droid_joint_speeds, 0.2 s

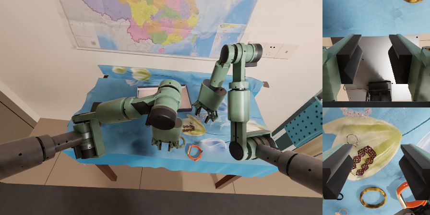R joints 141 -105 -77 -88 -14 134 54, 524 -190 94, -1 0 -100, -73 -69 1, 47. L joints 31 115 -35 -88 -47 119 -94, 364 -17 96, 0 0 -100, -10 -100 0, 28. Torso joints 572. Base. Head 0 52. Camera 106 0 689, 61 1 -79, 4 -100 2

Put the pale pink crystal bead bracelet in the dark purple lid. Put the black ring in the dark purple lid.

[0.00, 0.00, 0.00, 0.00, 0.00, 0.00, 0.00, 0.39, 0.00, 0.00, 0.00, 0.00, 0.00, 0.00, 0.00, 0.62, 0.000, 0.049, 0.002, 0.00, 0.00, 0.00]
